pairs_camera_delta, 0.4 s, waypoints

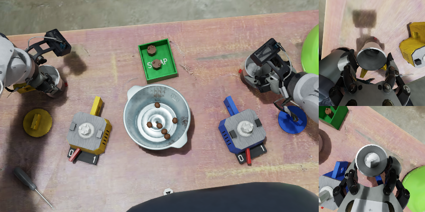R 270 -102 1047, -46 -36 81, 76 -63 14, 82. L -305 -74 1042, 14 9 99, 65 74 -16, 83. Camera 1082, 0 -22 -98

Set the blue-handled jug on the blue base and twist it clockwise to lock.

R: position x=-3 y=-2 z=-71 rotation rx=-1.6 ry=+0.4 rz=-19.6 grip=-41 | L: position x=+10 y=-14 z=-36 rotation rx=-0.6 ry=-0.8 rz=-0.8 grip=-40
